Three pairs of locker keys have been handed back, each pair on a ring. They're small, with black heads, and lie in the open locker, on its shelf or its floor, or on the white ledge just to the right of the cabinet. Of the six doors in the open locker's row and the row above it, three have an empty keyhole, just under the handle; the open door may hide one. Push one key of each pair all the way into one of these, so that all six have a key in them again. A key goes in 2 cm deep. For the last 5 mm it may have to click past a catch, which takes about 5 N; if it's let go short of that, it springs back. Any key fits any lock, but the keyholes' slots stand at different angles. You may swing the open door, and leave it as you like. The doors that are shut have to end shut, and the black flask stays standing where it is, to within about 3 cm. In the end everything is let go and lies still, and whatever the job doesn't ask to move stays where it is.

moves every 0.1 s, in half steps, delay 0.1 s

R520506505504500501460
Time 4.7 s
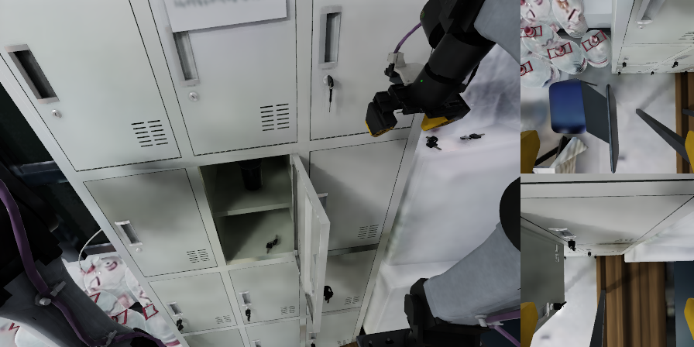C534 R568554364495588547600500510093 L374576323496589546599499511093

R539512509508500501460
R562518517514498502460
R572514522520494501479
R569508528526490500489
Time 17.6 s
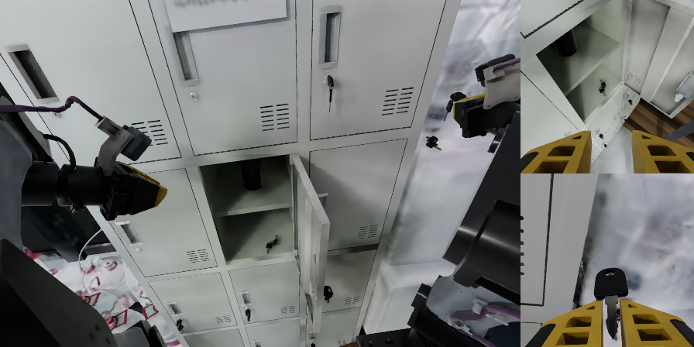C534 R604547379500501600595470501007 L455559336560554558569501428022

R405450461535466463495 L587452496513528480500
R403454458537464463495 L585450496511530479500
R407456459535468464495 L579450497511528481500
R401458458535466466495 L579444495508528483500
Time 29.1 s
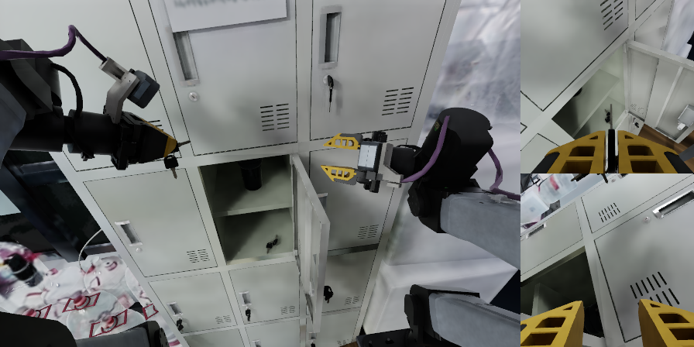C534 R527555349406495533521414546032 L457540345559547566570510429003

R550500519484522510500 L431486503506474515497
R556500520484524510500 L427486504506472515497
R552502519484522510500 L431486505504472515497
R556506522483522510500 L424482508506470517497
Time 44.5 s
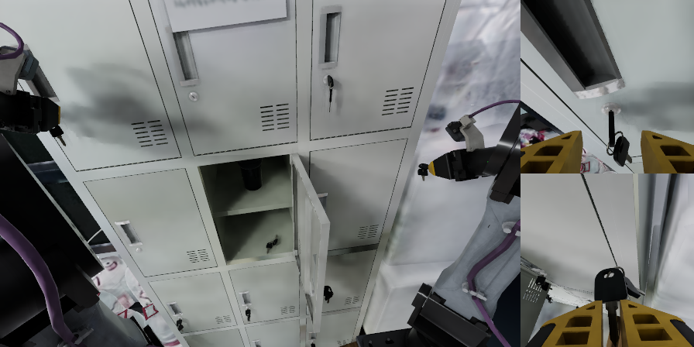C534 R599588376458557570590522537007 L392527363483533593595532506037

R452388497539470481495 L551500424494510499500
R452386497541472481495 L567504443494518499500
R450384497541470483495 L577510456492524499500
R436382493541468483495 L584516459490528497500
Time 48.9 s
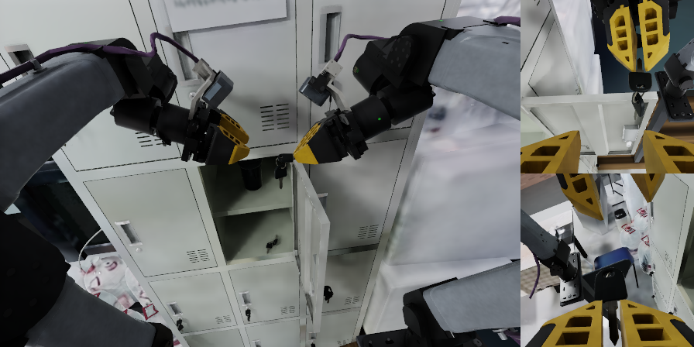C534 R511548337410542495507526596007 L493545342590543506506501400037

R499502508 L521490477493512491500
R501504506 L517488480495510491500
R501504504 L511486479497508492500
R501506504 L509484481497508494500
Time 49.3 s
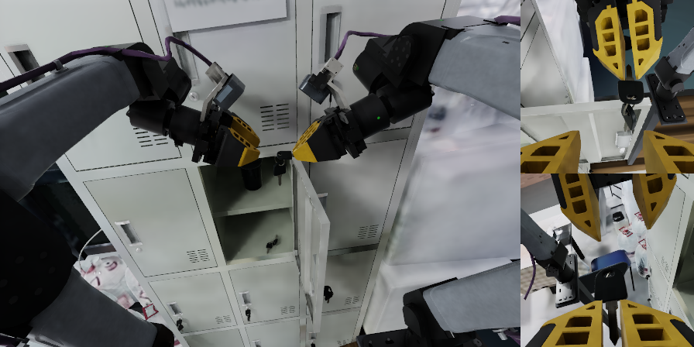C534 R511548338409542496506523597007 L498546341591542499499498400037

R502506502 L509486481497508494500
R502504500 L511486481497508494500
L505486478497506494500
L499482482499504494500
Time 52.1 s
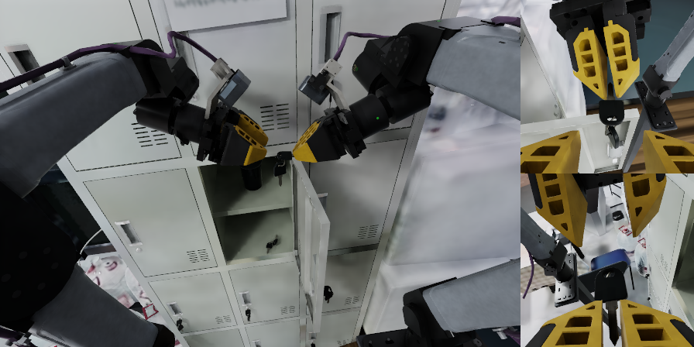C534 R511548338410543496507524597007 L501544338592539493494496400037

L533516498514496516500
L530518502514496516500
L525526511508494513500
L520530519505492509500
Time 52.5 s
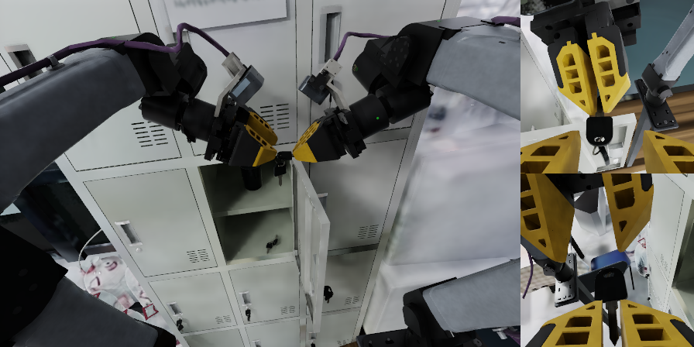C534 R511548338410543496507524597007 L505543335590543494493501400037

L520532517505492509500
L520526515507494507500
L520520513507494505500
L516518512508496503500
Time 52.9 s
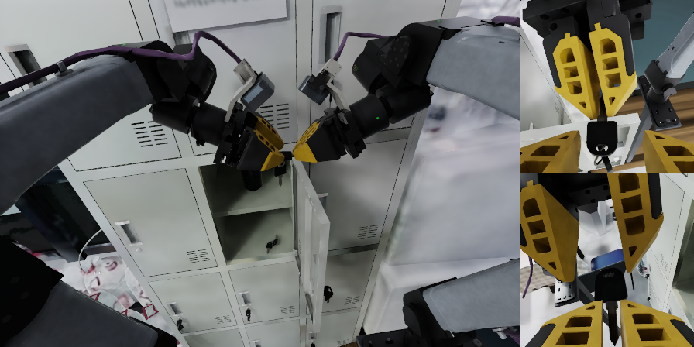C534 R511548338410543496507524597007 L508546336589545494494500400037

L514518514508496503500
L512518514508496503500
L511516512508496503500
L509514509506496503500
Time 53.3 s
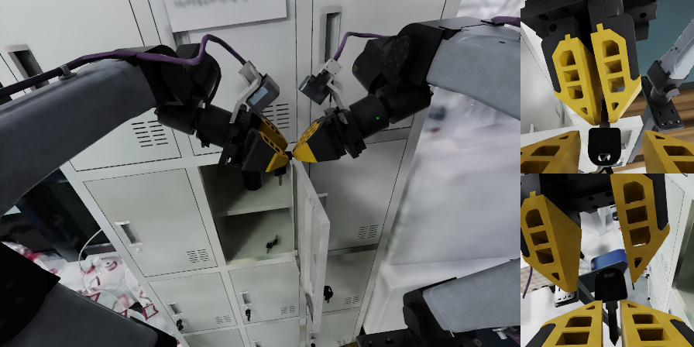C534 R511548338410543496507524597007 L509547336589545495494500400037

L507512509506496503500
L507512509506496503500
L507514509508498503500
L505514509508498503500
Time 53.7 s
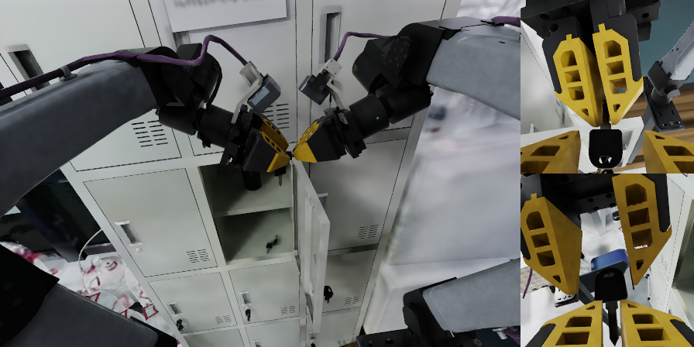C534 R511548338410543496507524597007 L509547336589546496495500400037

L505510509506498503500
L503504508
L501500504
hold
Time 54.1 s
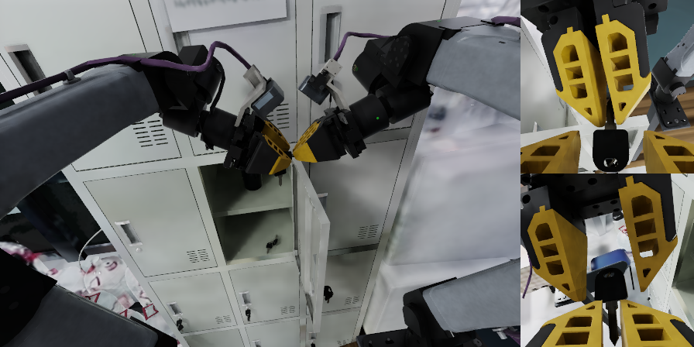C534 R511548338410543496507524597007 L510549338588547497496503400037

hold
hold
hold
L500500498500500500463
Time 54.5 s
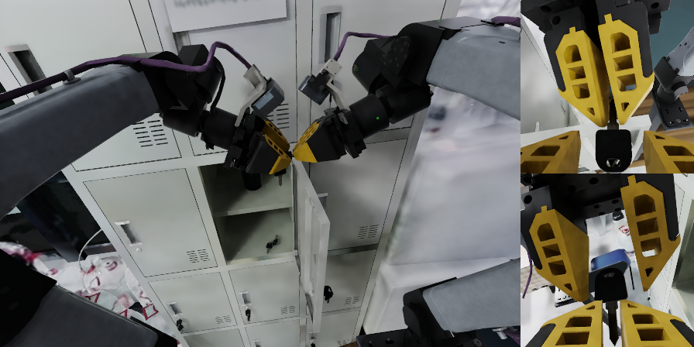C534 R511548338410543496507524597007 L510549338588547498496503400037

L500500498500500500463
L500500500500500500479
L500500500500500500479
L500500500500500500479
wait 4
R500500500500500500519 L498500500
R500500500500500500519
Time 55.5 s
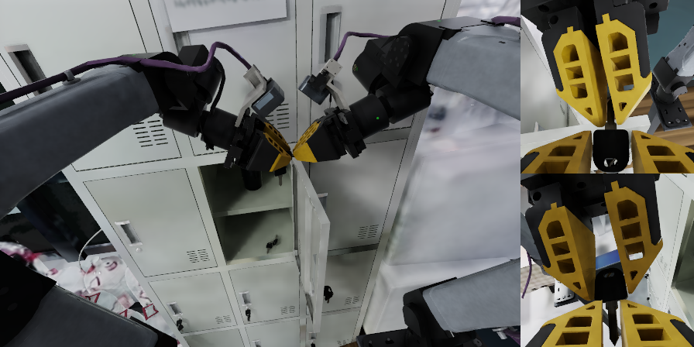C534 R511548338410543496507524597011 L510549337588547498496503400021

R515500494502500500519 L471512504500494500490
R528500488504498501506 L443524506500490500490
R537498483508498501500 L424530508502486500490
R519492493516492504500 L423538505502484498490
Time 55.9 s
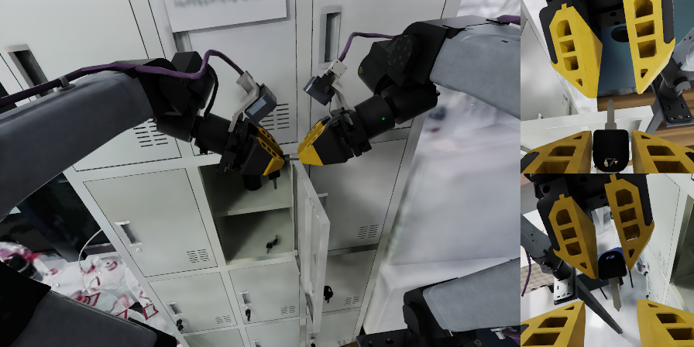C534 R515549338410544498509523597030 L503552340588548505503504400021

R499488504522486505500 L432548497498484498490
R486486516525484506500 L434554495497482495490
R486488516521488507500 L458532496501488494490
R483490522523488507500 L457528504505488495490
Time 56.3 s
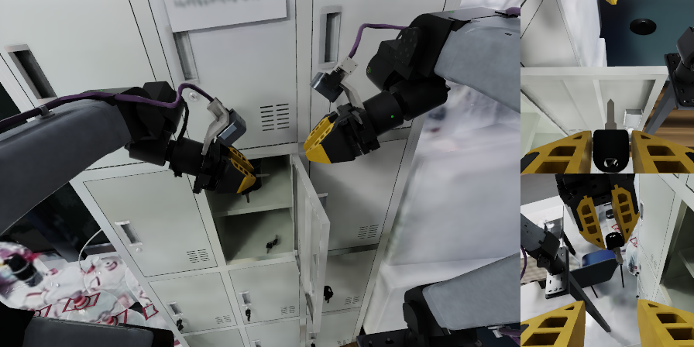C534 R516548339410544499506516599030 L491562340585550515517501401021

R480486528527488508500 L454530510509486493490
R475484535533486509500 L440542514507478493490
R479486531529488508500 L458528510507486493490
R485488524523490507500 L460524511509486493490
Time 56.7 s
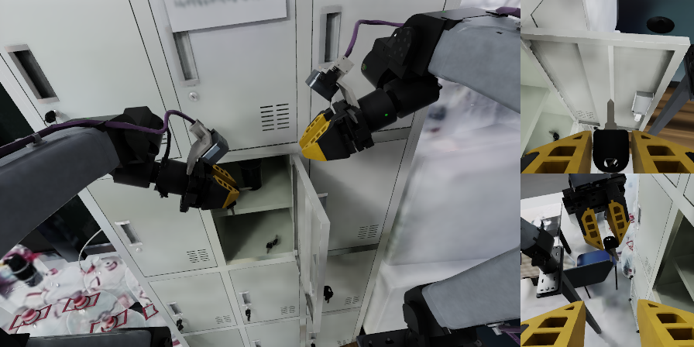C534 R514547341410544499503509600030 L483568341583550525528501404021

R488488516517492506500 L454528514511484493490
R488490512515494506500 L440542514509478495490
R488490511513494506500 L458528512509486495490
R489492509511494506500 L460526513509486495490
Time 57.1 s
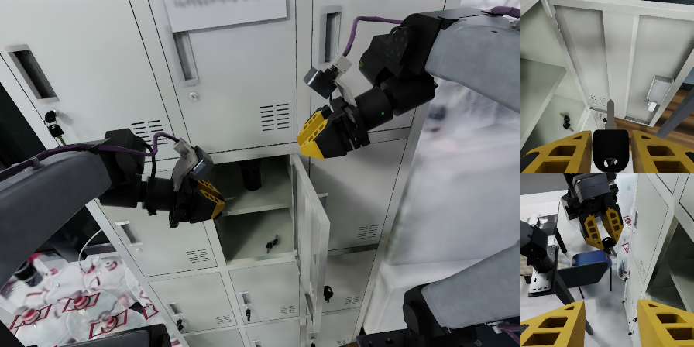C534 R514546343410543499501504600030 L474575342579550536540502408021

R491494507509496505500 L454530514511482495490
R495496505506496503500 L440542514509476495490
R497498504 L456526512509484495490
L458524512511484495490
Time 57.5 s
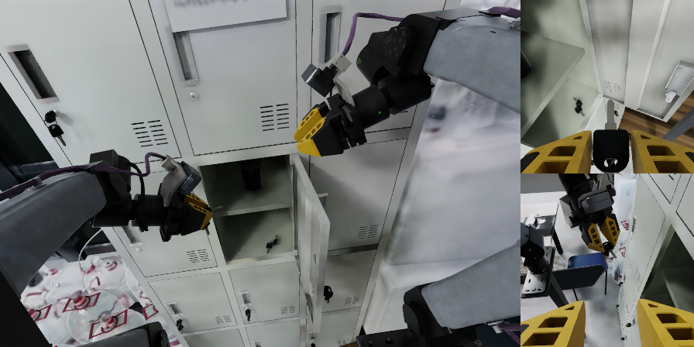C534 R512546344409541499499499600030 L465584344572550548554502416021

L451530515513482496490
L439544516511476495490
L456528514510484497490
L455526516510484497490
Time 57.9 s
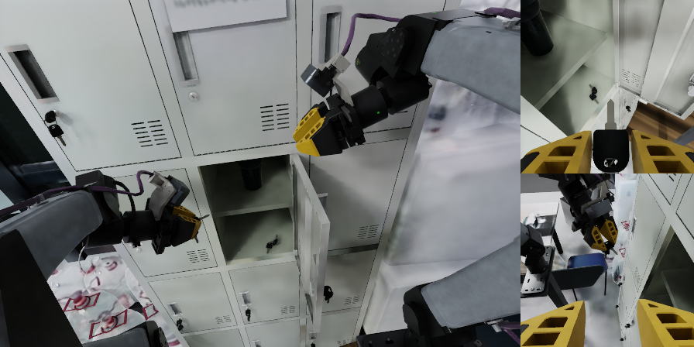C534 R512546344409541499498499600030 L457590345566549556563503423021

L449532517510480497490
L435548517507474495490
L454534514505482495490
L453532518507482495490
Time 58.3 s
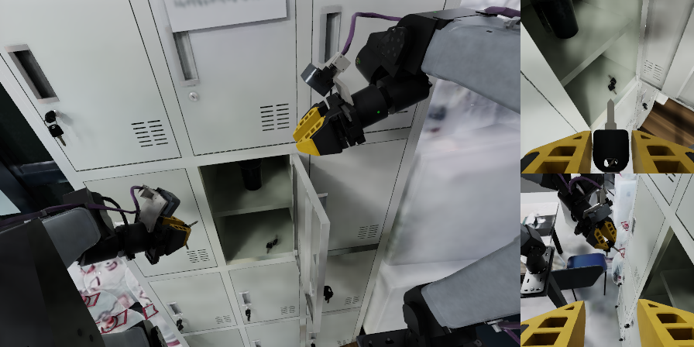C534 R512545344409541499498498600030 L449597346558548566573507431021

L447536519507478495490
L433550519505472493490
L449536515503478492490
L447534519506478497490
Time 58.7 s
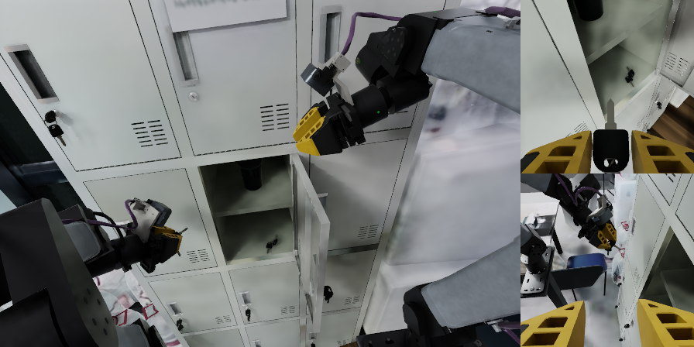C534 R512545344409541499498498600030 L441604348549547573581507441021

L441536520506476499490
L427552518505470497490
L443540516503476496490
L439538518504476501490
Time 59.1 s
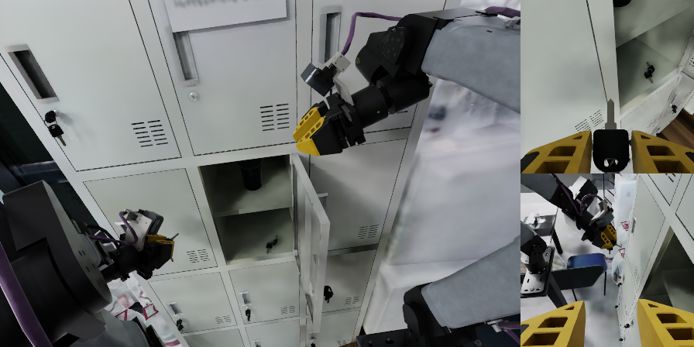C534 R512545344409541499498499600030 L434611349540546579587506452021

L431540521506472503490
L419554517504466501490
L438542514504474501490
L433536517505474505490
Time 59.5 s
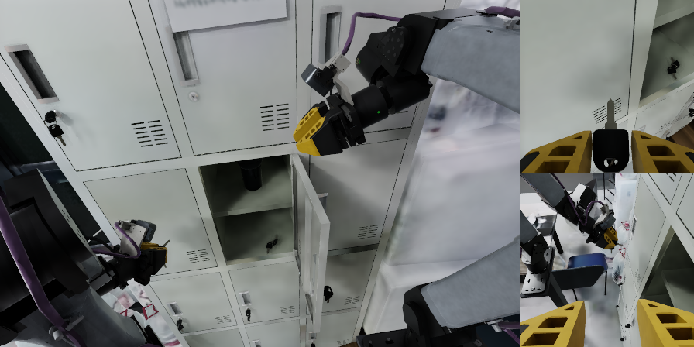C534 R512545344409541499498499600030 L425619351530546584593505464021

L427536520507472505490
L417552517504466503490
L434540511504474503490
L432534513505474507490
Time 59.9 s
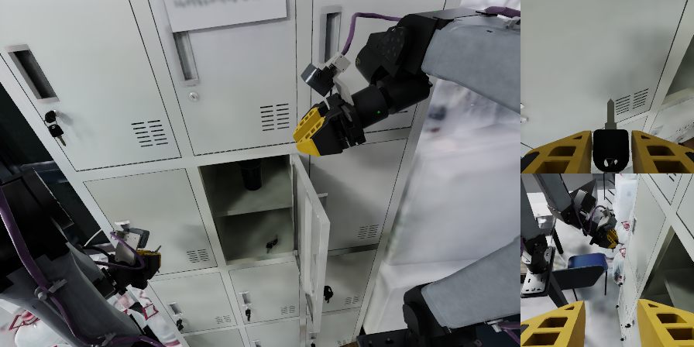C534 R512545344409541499498499600030 L416627353518546587597504478021

L425536516507472507490
L415552516505466505490
L427536514505472505490
L419526519509474511490
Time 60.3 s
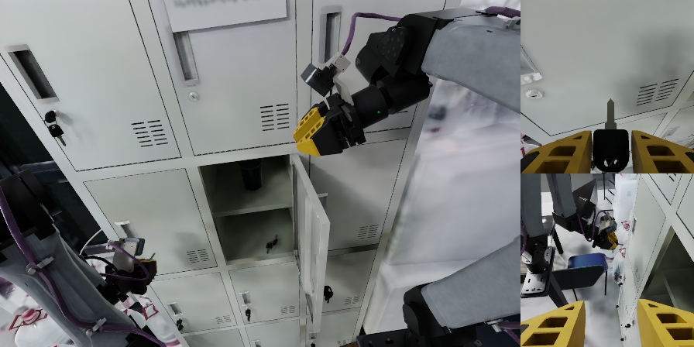C534 R512545344409541499498499600030 L409636353508547588599502490021

L414520522510474514490
L419532519507474509490
L430532512503476505490
L440524510505480507490
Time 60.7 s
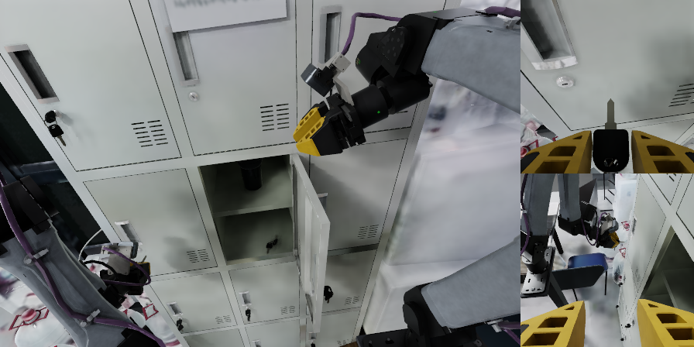C534 R512545344409541499498499600030 L400640356498545589600505500021

L450518513503482506490
L459518517503486505490
L465514517502488502490
L469514518502490502490
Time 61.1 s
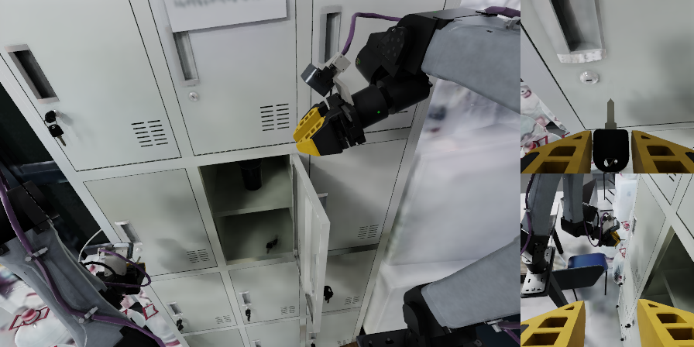C534 R512545344409541499498499600030 L395642358491543590600507507021

L477516519502492502490
L481518518500494502490
L481520518
L482516514
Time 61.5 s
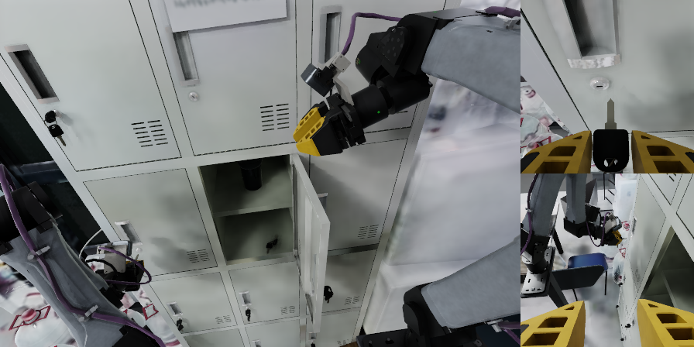C534 R512545344409541499498499600030 L393642360489543590599507508021

L485516508
L490518503
L492518501
L492518501
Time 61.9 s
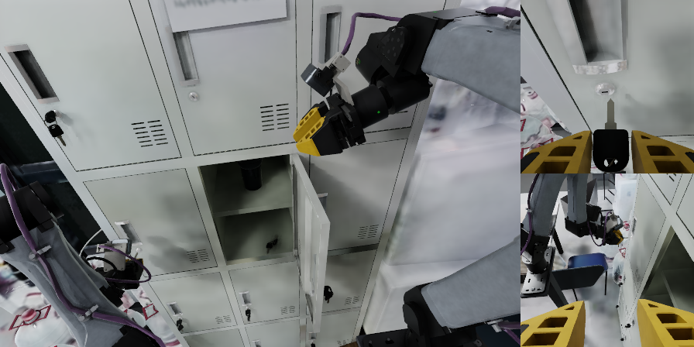C534 R512545344409541499498499600030 L392642361488543590599508509021

L492518501
L492512501
L494504503
L494498503
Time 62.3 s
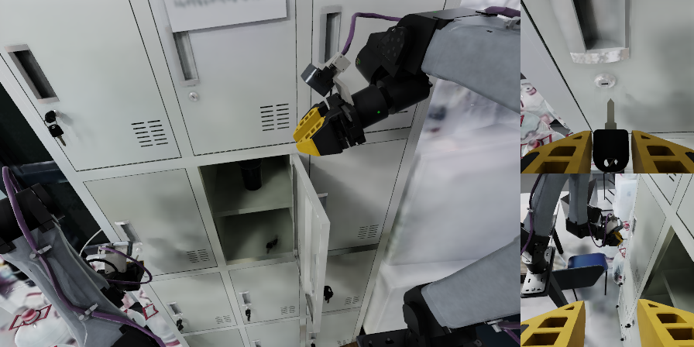C534 R512545344409541499498499600030 L392645361488544589599507510021

L496498501
hold
hold
hold
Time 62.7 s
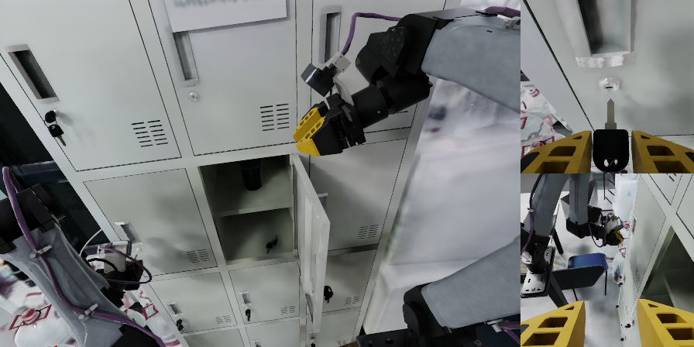C534 R512545344409541499498499600030 L391644362487543589599508510021

L500500500505500493490
L500498502510500485490
L499496506513500482490
L501490508515502480490
L501488510512504486490
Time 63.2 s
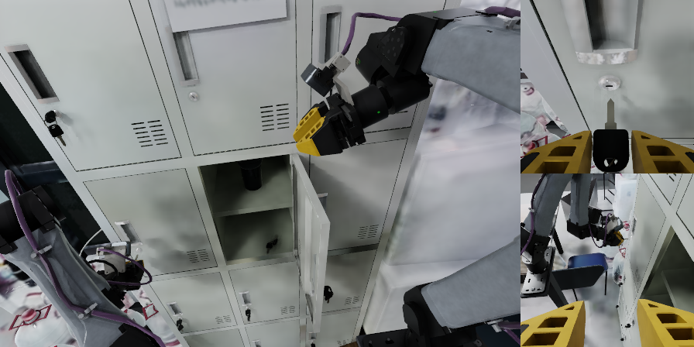C534 R512545344409541499498499600030 L391645362489541590599501512021

L501488510509504491490
L503492506507504495490
L506494503505504495490
L508496501505506497490
